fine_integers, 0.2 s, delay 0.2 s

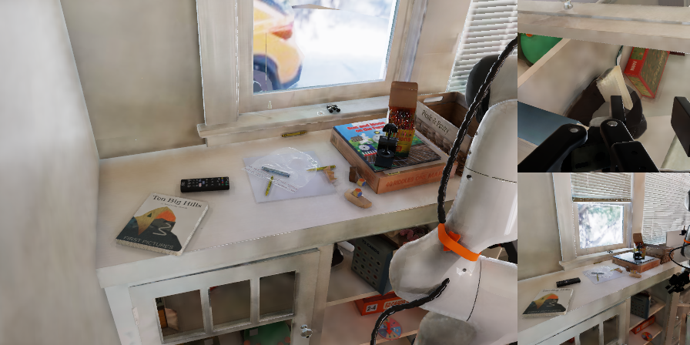R 200 -303 -95, 58 60 -55, 40 37 84, 37. Camera -165 555 714, 66 -49 -57, -60 -80 0
20015,-30310,-9462,9724,23020,12597,3745

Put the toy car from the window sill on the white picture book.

24009,-23145,1375,9306,25078,12484,3685
